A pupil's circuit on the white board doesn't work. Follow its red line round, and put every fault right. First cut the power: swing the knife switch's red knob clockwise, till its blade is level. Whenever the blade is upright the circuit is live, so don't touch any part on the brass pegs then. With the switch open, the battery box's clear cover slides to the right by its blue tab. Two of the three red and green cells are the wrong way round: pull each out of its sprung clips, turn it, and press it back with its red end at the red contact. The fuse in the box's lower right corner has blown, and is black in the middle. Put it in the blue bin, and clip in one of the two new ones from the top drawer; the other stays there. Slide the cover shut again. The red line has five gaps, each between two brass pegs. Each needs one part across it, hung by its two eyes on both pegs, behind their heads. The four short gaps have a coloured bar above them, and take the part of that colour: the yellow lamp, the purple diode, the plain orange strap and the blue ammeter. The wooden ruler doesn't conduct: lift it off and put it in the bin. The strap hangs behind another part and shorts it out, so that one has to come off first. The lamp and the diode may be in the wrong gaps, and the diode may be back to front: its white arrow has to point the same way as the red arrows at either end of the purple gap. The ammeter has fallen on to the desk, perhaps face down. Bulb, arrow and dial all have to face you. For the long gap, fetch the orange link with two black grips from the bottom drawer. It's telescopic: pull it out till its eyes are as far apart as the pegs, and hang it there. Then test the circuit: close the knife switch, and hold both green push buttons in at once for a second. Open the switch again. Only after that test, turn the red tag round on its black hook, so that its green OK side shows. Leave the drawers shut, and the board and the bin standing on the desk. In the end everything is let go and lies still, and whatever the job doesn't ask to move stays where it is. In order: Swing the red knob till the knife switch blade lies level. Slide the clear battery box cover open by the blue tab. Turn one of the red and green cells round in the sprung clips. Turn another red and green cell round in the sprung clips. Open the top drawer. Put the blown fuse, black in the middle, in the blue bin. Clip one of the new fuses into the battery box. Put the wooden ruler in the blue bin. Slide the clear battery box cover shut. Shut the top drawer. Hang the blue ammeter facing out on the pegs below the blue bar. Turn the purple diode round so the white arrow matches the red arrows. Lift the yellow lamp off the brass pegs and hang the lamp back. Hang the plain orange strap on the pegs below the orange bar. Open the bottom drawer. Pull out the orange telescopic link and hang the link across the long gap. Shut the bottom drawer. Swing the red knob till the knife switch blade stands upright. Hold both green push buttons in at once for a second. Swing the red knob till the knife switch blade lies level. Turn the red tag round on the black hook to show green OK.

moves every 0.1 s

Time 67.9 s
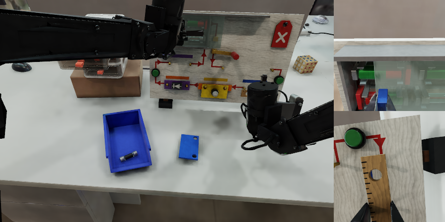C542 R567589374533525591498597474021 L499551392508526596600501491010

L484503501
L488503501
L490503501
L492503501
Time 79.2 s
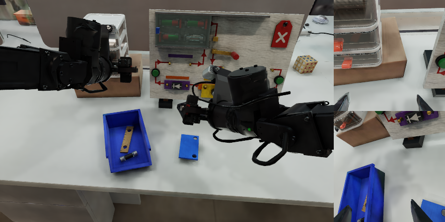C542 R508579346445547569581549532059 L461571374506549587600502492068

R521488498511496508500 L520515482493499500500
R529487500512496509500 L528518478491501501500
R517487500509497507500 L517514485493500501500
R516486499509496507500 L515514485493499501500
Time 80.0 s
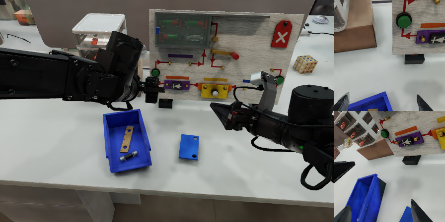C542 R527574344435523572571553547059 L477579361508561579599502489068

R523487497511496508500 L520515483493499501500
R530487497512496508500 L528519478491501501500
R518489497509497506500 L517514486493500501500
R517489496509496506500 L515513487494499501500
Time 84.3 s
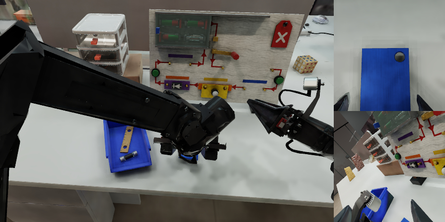C542 R545568341428496569558551563059 L513611336507584554599501484068

L502505504
L502505505
L502506505
L502505506
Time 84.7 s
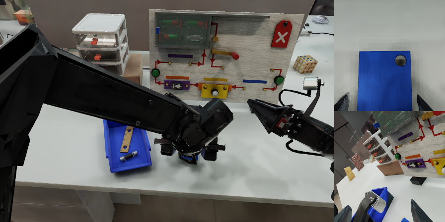C542 R545568341428496569558551563059 L513613338507584554599501484068

L502502504
L502500503
L502498502
L502498502
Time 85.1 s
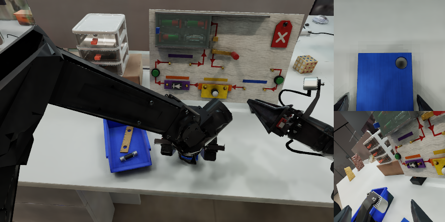C542 R545568341428496569558551563059 L513614338507584554599501484068

L502498501500500500473
L502498501500500500473
L501499500500500500484
L500500500500500500489
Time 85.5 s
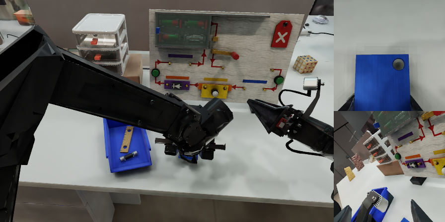C542 R545568341428496569558551563059 L514614339508584554599501484052

L500500500500500500489
L500500500500500500489
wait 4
L500486500500500499490
L499472500500500498490
L498465501497499491490
L498466503495497484490
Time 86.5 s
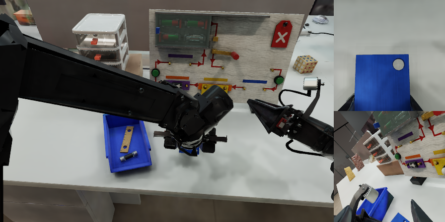C542 R545568341428496569558551563059 L514605338513585551599494484052

L497475502493497481490
L497481500492496481490
L499483500492497480490
L501482500493497479490
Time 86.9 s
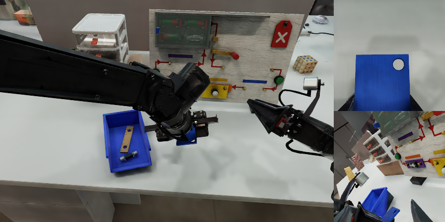C542 R545568341428496569558551563059 L511598339530585543595471491052

L501481501493497479490
L501480502492497479490
L501479502491497480490
L500479501491498480490
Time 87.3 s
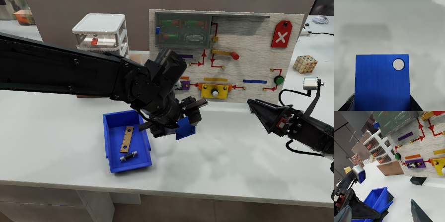C542 R545568341428496569558551563059 L510592340547581535586450501052

L500480500490498480490
L501480499489499480490
L501479500489499481490
L501479500488499481490
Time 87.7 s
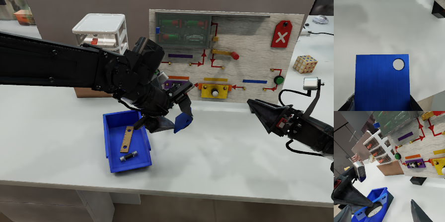C542 R545568341428496569558551563059 L508586341562574525574434513052

R487503497500492500500 L501478499488500481490
R473506494499485500500 L501477499488500481490
R464508491498480501500 L501475499488500481490
R463508490498479501500 L501475500487500481490
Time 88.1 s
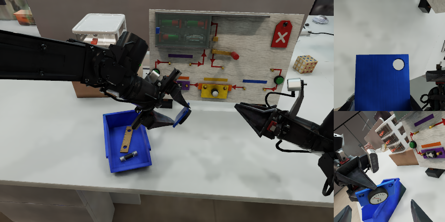C542 R535571339417496555545553572059 L507580341576564515559424528052

R466507492498481500500 L502476500488501482490
R470506493499484500500 L502479500490501484490
R476506495499487500500 L502484499492501487490
R485505497498492500500 L502488499495501491490
